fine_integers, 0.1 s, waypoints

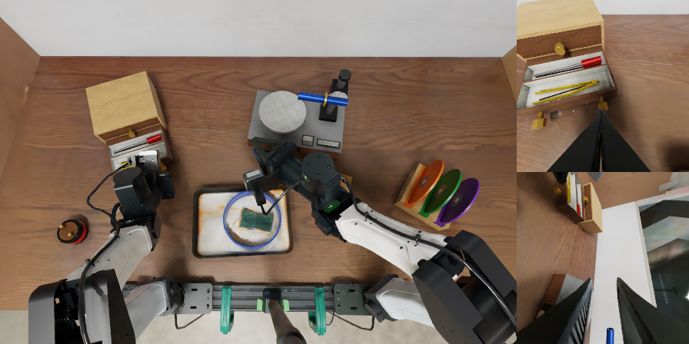R 339 41 191, 67 72 -20, 26 3 97, 33. L 322 312 64, 78 11 -62, 11 -99 -4, 0. Camera 64 35 786, 34 0 -94, 0 -100 0
33950,4126,19118,9683,19584,17179,3304,32208,31228,6363,-27484,-1210,-13272,0

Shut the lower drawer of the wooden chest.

33996,4184,19146,9616,19629,17273,3554,33182,33975,2485,-27067,-4076,-12519,0
